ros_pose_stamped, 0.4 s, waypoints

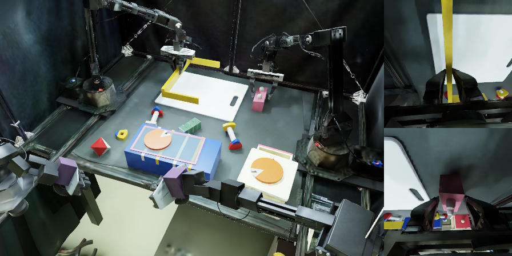R 253 -185 37, -41 -2 -91, 4 -100 1, 62. L 232 200 83, -2 -2 -100, 2 -100 2, 14. Camera -799 -279 800, 68 27 -68, 37 -93 0
right_pose: {position: {x: 0.2531, y: -0.1846, z: 0.0374}, orientation: {x: 0.977, y: 0.020, z: -0.210, w: 0.008}}
right_gripper: {position: 0.0618}
left_pose: {position: {x: 0.2318, y: 0.2003, z: 0.0834}, orientation: {x: 1.000, y: 0.012, z: -0.011, w: 0.008}}
left_gripper: {position: 0.0138}

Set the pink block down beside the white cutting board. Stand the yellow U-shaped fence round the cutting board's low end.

right_pose: {position: {x: 0.2504, y: -0.1866, z: 0.0320}, orientation: {x: 0.976, y: 0.019, z: -0.218, w: 0.015}}
right_gripper: {position: 0.0624}
left_pose: {position: {x: 0.2321, y: 0.1996, z: 0.0840}, orientation: {x: 1.000, y: 0.012, z: -0.011, w: 0.009}}
left_gripper: {position: 0.0000}
